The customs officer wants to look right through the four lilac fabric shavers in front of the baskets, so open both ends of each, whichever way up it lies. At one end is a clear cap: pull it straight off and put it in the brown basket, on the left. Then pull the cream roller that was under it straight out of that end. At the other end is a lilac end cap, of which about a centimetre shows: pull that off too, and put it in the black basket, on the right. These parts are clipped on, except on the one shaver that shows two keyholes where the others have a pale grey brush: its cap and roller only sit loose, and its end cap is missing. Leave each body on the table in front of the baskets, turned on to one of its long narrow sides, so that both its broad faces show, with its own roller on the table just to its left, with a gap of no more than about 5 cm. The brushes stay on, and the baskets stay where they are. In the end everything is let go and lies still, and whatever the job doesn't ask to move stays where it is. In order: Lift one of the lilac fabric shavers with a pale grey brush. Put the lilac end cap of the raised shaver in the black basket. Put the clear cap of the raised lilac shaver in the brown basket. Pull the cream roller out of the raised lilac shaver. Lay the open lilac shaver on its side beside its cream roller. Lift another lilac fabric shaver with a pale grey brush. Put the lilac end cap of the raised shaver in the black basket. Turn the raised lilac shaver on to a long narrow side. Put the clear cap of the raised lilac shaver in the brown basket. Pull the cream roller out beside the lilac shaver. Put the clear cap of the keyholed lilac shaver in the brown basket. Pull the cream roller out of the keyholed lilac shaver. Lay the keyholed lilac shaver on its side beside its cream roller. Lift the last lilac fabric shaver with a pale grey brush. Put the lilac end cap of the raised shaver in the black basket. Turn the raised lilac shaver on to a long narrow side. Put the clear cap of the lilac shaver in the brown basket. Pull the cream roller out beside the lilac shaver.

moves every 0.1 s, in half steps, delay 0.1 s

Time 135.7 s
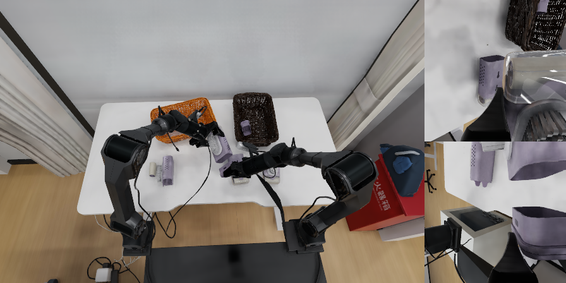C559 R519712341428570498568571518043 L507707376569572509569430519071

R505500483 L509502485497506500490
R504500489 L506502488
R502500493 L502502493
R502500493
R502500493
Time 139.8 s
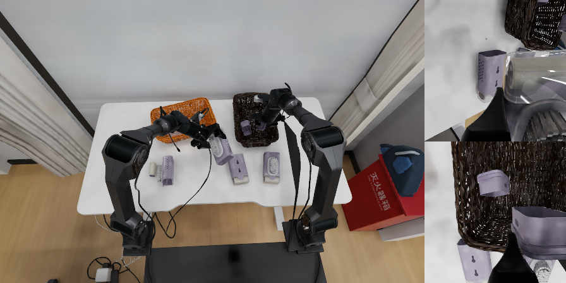C559 R560716401491599510600509504043 L508707374570571506570431518071

R523580525496506488490
R518586516497504492490
R514578517499504496490
R511568514
R511546511
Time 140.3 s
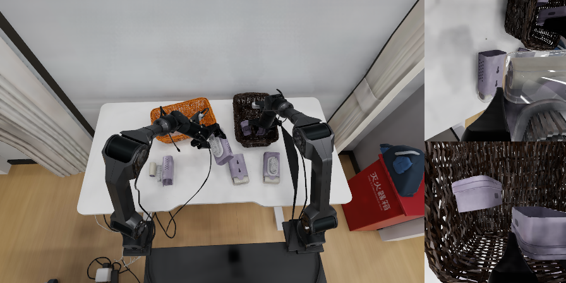C559 R562731403496600505600504502043 L508707374570571506570431518071

R512524509
R512510509502504496520
R512506509502502496520
R512504509500502497516
R511504507
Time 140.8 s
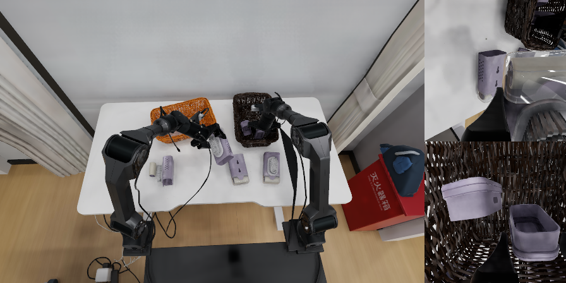C559 R562735403496600505600503502062 L508707374570571506570431518071

R511502507
R508500507
R504500505
R501472502
R500444500
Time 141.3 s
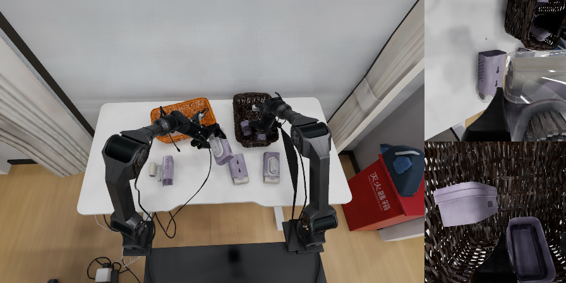C559 R563736404497600506600503501062 L508707374570571506570431518071

R490422490502498506525
R478410479501496512525
R469412471500494516512
R454432452497492522500
R443450438495488529500
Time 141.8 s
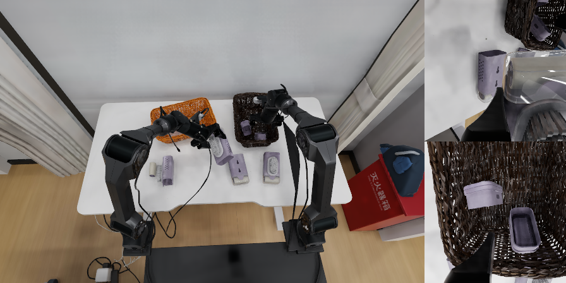C559 R560719403491599509600509503086 L508707374570571506570431518071

R437462433496486531500
R432466434499486534500
R428464437500486536500
R429464442502486534500
R429462442503486536500
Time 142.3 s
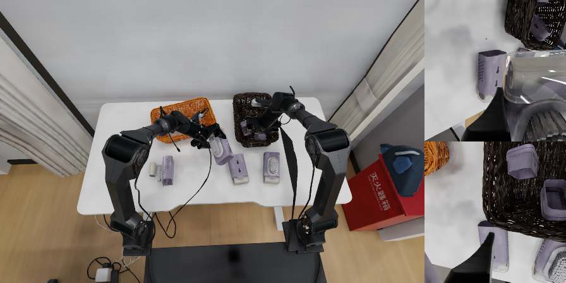C559 R550713391472596505596528509086 L508707374570571506570431518071

R427462440503486536500
R430462443503486536500
R429462442503486536500
R429460439503486536500
R431462442503488533500
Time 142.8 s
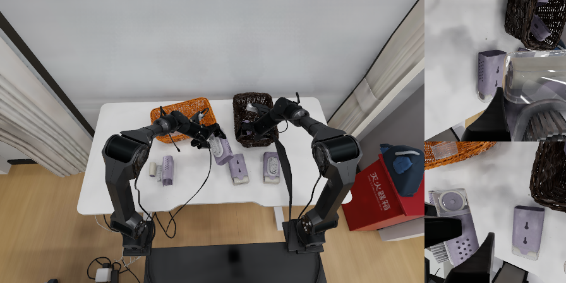C559 R537706380450587502586549517086 L508707374570571506570431518071

R438464447504488530500
R446468454504490528500
R453472460503492523500
R461478467502494519500
R469482474502494516500
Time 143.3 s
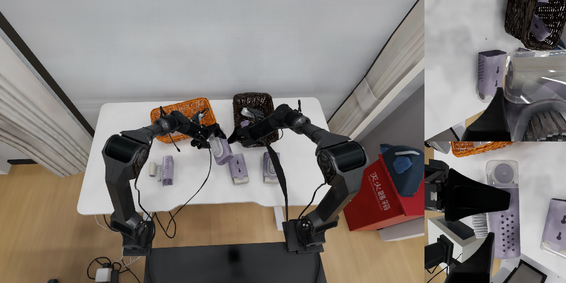C559 R526700371435576499574563523086 L508707374570571506570431518071

R474484477501494514500
R477486477501496512500
R478486479501496512500
R480486481501496512500
R480486481501496512500
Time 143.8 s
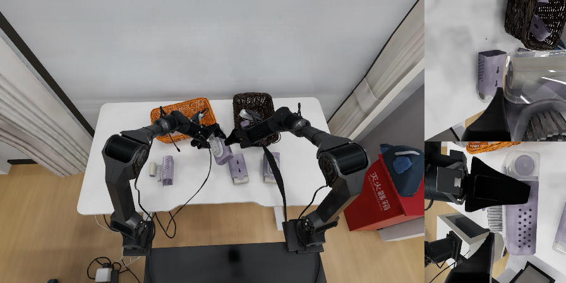C559 R523698368431572499570567524086 L508707374570571506570431518071

R480488481500496510500
R484490482501496507500
R487492487499498506500
R491494489
R491494489
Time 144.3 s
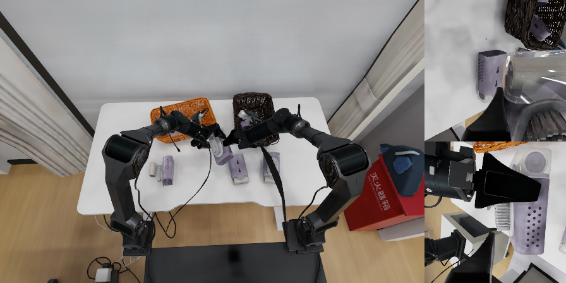C559 R522697367429570498568569525086 L508707374570571506570431518071

R491494489
R491494489
R494494492
R496496495
R498498497
hold
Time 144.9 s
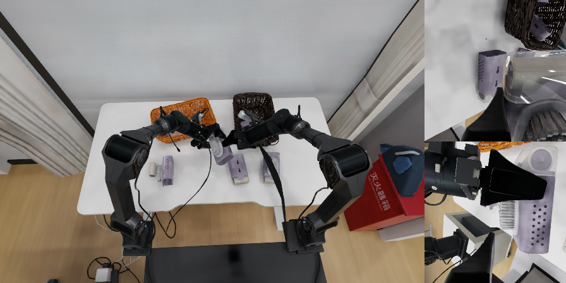C559 R521697366427569498566571525086 L508707374570571506570431518071

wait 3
R485520497505500503500
R471536495509502508500
R474534500508504507500
R474534505505504503500
R475532507
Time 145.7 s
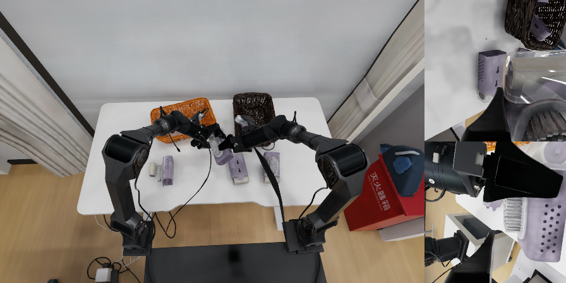C559 R516700364425566501563572528086 L508707374570571506570431518071

R475532507
R481530505
R485526507
R487522506
R488522507
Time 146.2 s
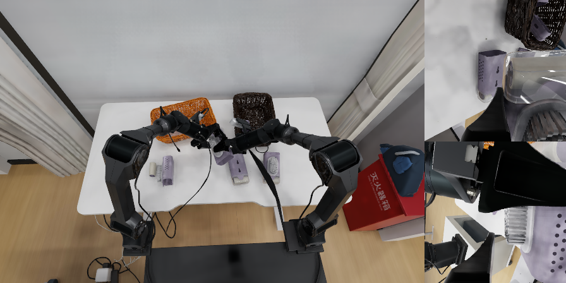C559 R512704364424565501563572528086 L508707374570571506570431518071

R488520507
R488520507
R486518508
R490514510
R495508509
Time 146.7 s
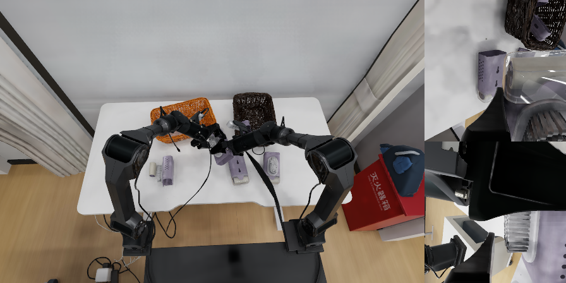C559 R510707364425566501563572528086 L508707374570571506570431518071

R499504511
R499502511503502500460
R499502511503502500460
R499504511503502500460
R498500507503500500460
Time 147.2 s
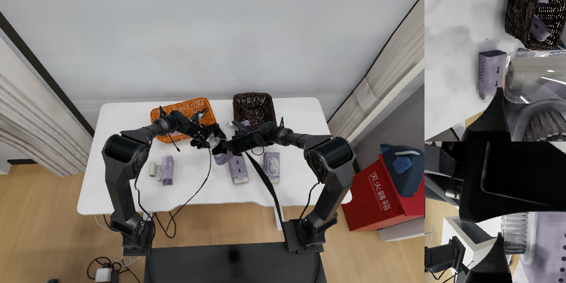C559 R509708364425566501563572528066 L508707375570572506570431518071

R498500507503500500460
R498500507500502500460
R499500506 L503500498
R499498506 L503500498
R500498503 L505500496
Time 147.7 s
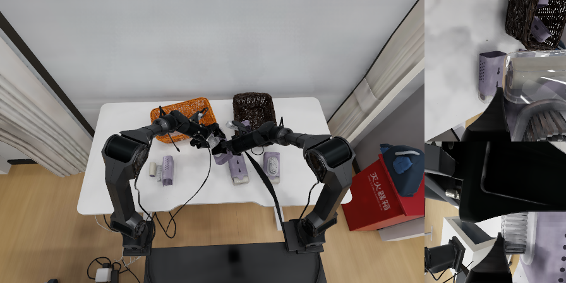C559 R509708365425566501563572528066 L507707375569572507570431518071

L505500496
L503500495
L505500496
L503500498
L503500498
L502500496
L502500496
L503500498
L503500498
L502500496
L502500496499500498530
L503500498499500498530
L500500497497500500524
R499502493503494500490 L489502506498498501505
R501502492503494500490 L486502508
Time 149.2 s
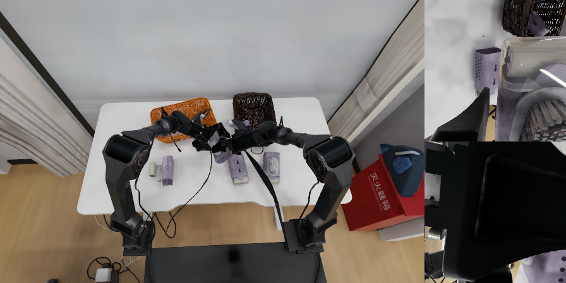C559 R509708366425566503565572525066 L510707373570571505569430517099

R501502492503494500490 L487502510
R501502492 L491502507
R501502492 L474482503
R501502492 L458462498
R501502494 L465464497
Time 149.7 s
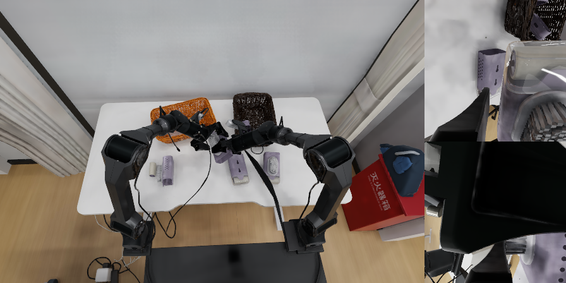C559 R509708366425566503564572528066 L506705374570571505569430518099

R500500497 L464466503504498502500
L466470509505498503500
L467468510507498505500
L469470512505498503500
L479474512505500503500
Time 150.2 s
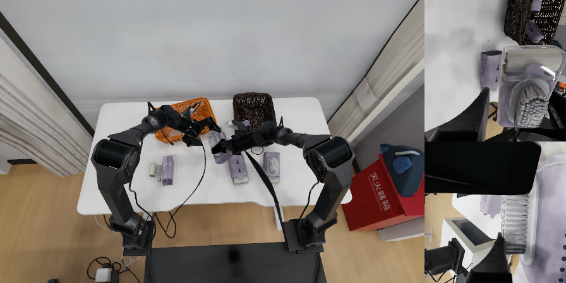C559 R509708365425566502564572528066 L499699376568572508571431518099

L487478516507500502500
L491482517507498502500
L492484519508498504500
L492484519508498504500
L493484521510498503500
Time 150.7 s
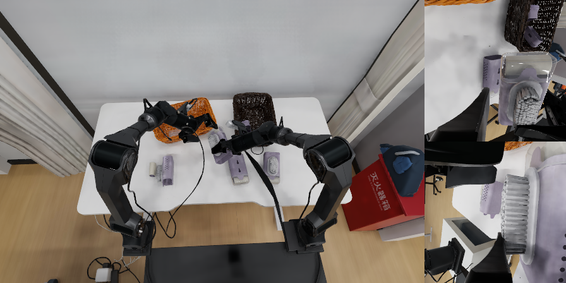C559 R509708365425566502564572528066 L497697378567574510572432516099

L493484521510498503500
L493486521508496501500
L495488517506496501500
L497490512506498501500
L499490508
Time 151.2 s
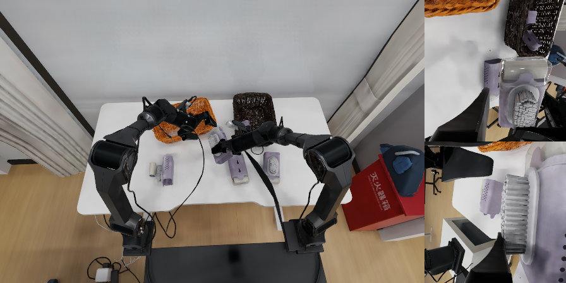C559 R509708365425566502564572528066 L496695380566574512573433515099

L499492508
L499492508
L499492508
L499492508
L499494506
L500496503
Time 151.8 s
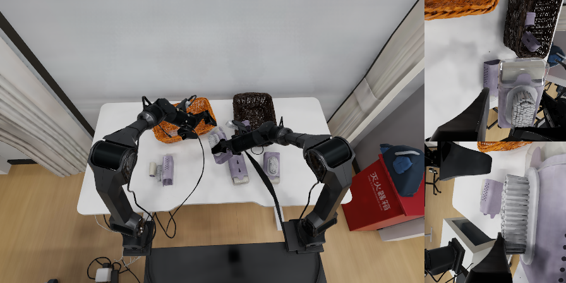C559 R509708365425566502564572528066 L496695380566574513573433514099

hold
hold
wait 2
L513520513502498496500
L525538521505496493500
L539552523503496495500
